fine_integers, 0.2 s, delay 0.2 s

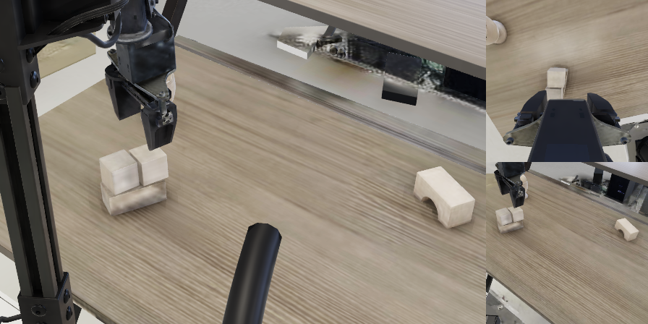R 246 173 109, 4 2 -100, -26 -97 -3, 56. Camera -173 -296 522, 62 51 -60, 63 -77 0
24588,17286,10934,-30869,4087,-581,5600

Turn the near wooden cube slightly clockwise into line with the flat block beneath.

22762,20083,8643,-30994,4134,-103,5600
